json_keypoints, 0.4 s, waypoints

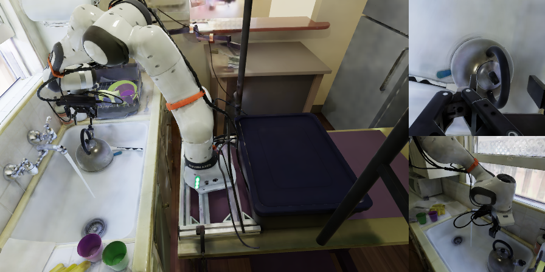R 549 -275 150, 16 15 -98, 96 19 19, 64. Camera 4 626 862, -4 -74 -67, -100 5 0
{"arm": {"points": [529.7, -292.2, 266.9, 508.3, -282.4, 142.0, 589.4, -266.7, 157.6]}}

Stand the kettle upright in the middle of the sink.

{"arm": {"points": [559.5, -315.5, 234.6, 542.6, -316.9, 108.6, 623.0, -300.2, 125.6]}}
